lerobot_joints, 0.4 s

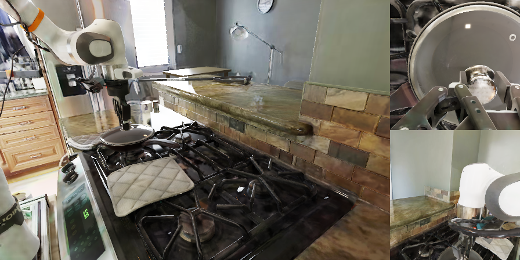R joints 5 -16 25 -147 8 134 23, 373 218 142, -1 1 -100, 0 100 1, 40. Camera 185 -569 422, 50 78 -38, 84 -55 -4
{"j1.pos": 5.1, "j2.pos": -15.6, "j3.pos": 25.2, "j4.pos": -146.9, "j5.pos": 7.8, "j6.pos": 133.7, "j7.pos": 23.0, "grip.pos": 45}

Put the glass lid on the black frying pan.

{"j1.pos": 4.8, "j2.pos": -15.4, "j3.pos": 25.7, "j4.pos": -146.8, "j5.pos": 7.2, "j6.pos": 133.9, "j7.pos": 23.7, "grip.pos": 70}
